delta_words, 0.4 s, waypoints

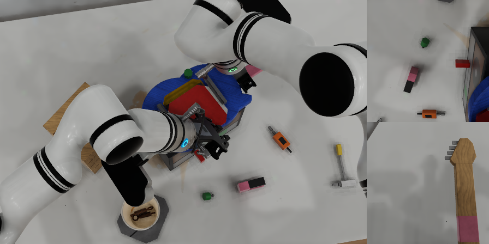R 106 889 356, 22 96 15, 56 0 -83, 23. L 64 863 235, 45 86 22, -56 8 83, 16. Camera 1037, 0 96 29, 100 0 0

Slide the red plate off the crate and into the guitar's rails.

R right 0 tipaway 0 close 23 L left 10 down 2 away 15 tipaway 0
